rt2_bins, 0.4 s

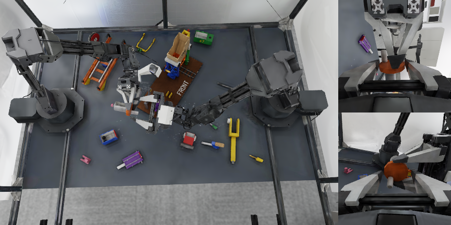R -56 115 189, 21 98 1, 93 -20 31, 62. L -49 136 190, -96 -3 -27, -27 8 96, 55. Camera -319 -13 968, 30 1 -95, -2 -100 -1

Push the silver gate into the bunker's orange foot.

0 129 134 129 128 128 128 0 128 128 128 128 128 128 195
